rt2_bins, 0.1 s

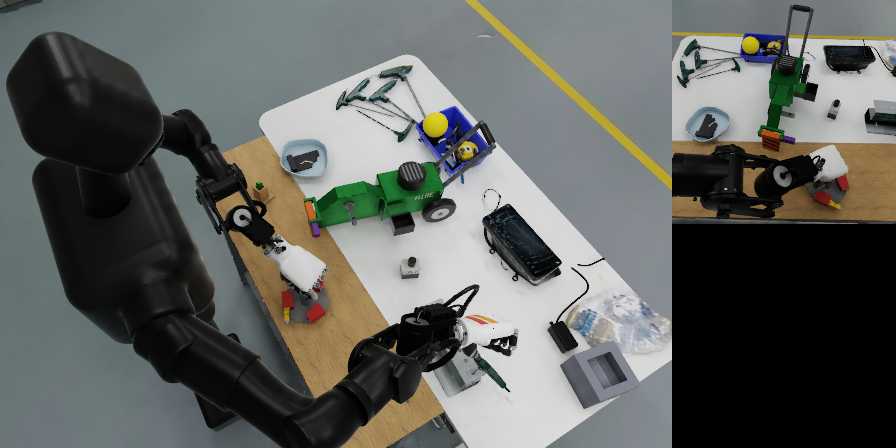R 504 -443 220, 5 -16 -99, 98 18 2, 24, tips -40 128 184, -44 175 203, -47 126 145, -65 132 133, -87 137 128. L 267 -96 70, -15 -24 -96, 48 -86 14, 24, tips 36 108 196, 39 168 208, 41 119 149, 61 124 139, 84 127 136. Camera 92 -569 1270, 24 44 -86, 87 -49 0

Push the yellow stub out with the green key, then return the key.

0 128 128 128 128 128 128 174 128 128 128 128 128 128 128 128 128 128 128 128 128 128 128 128 128 127 128 128 128 255 128 128 128 128 128 128 128 128 128 128 128 128 128 128 128
